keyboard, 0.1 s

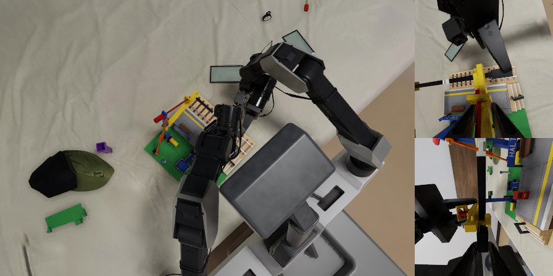R 109 900 208, -45 13 -89, 9 99 10, 14. L 43 889 189, 0 96 29, 63 23 -74, 21. Camera 1060, 0 98 21, 100 0 0

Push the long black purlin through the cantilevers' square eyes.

R> x14 L> x1
